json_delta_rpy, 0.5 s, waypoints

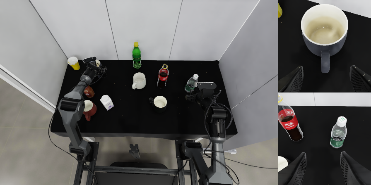R 247 -317 285, 78 0 -62, 0 -100 -1, 46. L 511 277 106, 54 17 -82, 31 -95 1, 63. Camera -120 -35 977, 47 2 -88, -1 -100 -2

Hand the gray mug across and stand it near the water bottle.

{"right": {"position": {"x": 0.0, "y": -0.1, "z": 0.2}}, "left": {"position": {"x": 15.1, "y": 7.8, "z": -54.6}, "rotation": {"roll": 0.5, "pitch": 1.7, "yaw": 0.0}}}
